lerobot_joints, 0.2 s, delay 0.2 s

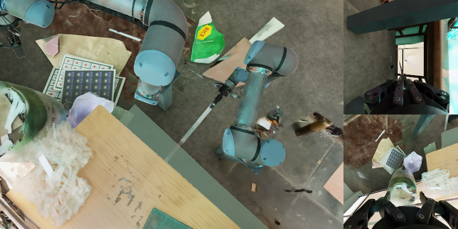R joints 22 -100 95 -102 -75 -45, 370 -709 1185, 35 -17 -92, 35 94 -4, 88. L joints -65 -10 93 -101 -67 -82, -134 2 460, 96 1 -28, 28 0 96, 4. Camera 285 -5 1968, -13 -11 -99, -65 76 0
{"right_j1.pos": 22.0, "right_j2.pos": -99.8, "right_j3.pos": 94.8, "right_j4.pos": -101.8, "right_j5.pos": -75.1, "right_j6.pos": -45.1, "right_grip.pos": 100, "left_j1.pos": -65.1, "left_j2.pos": -9.8, "left_j3.pos": 93.0, "left_j4.pos": -100.8, "left_j5.pos": -66.8, "left_j6.pos": -81.8, "left_grip.pos": 4}

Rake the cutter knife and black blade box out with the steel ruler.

{"right_j1.pos": 22.0, "right_j2.pos": -99.8, "right_j3.pos": 94.8, "right_j4.pos": -101.8, "right_j5.pos": -75.1, "right_j6.pos": -45.1, "right_grip.pos": 100, "left_j1.pos": -62.6, "left_j2.pos": -9.1, "left_j3.pos": 95.1, "left_j4.pos": -106.1, "left_j5.pos": -64.9, "left_j6.pos": -79.8, "left_grip.pos": 0}
